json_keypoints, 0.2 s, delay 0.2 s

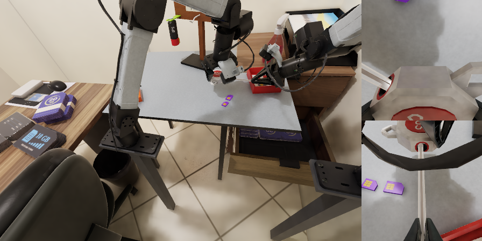R 326 -68 57, 11 84 -53, 99 -13 1, 6. L 345 76 58, 19 14 -97, -61 79 0, 72. Camera -241 4 438, 62 29 -73, 28 -95 -14
{"right": {"points": [312.8, -168.6, 121.5, 313.1, -66.4, 57.3, 339.2, -69.7, 57.4]}, "left": {"points": [322.3, 58.6, 174.6, 317.4, 112.1, 57.8, 373.2, 39.0, 58.3]}}

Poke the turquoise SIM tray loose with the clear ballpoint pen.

{"right": {"points": [314.6, -157.7, 122.3, 318.3, -55.8, 58.3, 338.1, -58.4, 58.4]}, "left": {"points": [322.4, 59.1, 174.5, 329.6, 95.3, 57.5, 360.3, 55.1, 57.9]}}
